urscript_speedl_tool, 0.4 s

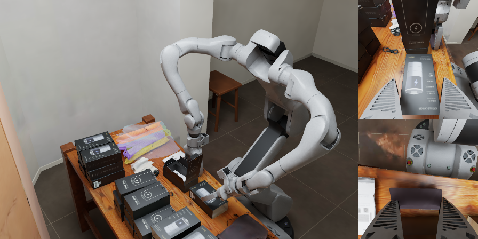R 78 1333 1464, 0 100 1, 65 0 -76, 104. L 162 1257 1209, -40 75 53, 80 0 59, 113. Base. Head 0 49. Camera 1353, 0 56 83, 100 0 0

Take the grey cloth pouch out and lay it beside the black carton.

speedl(in_tool([-0.002, 0.002, 0.012, -0.01, 0.00, 0.00]), a=5) # right
rq_move(5) # right
speedl(in_tool([0.000, 0.000, 0.000, 0.00, 0.00, 0.00]), a=5) # left
rq_move(12) # left
set_base([0.000, 0.000, 0.000])
set_head([0.00, 0.00])
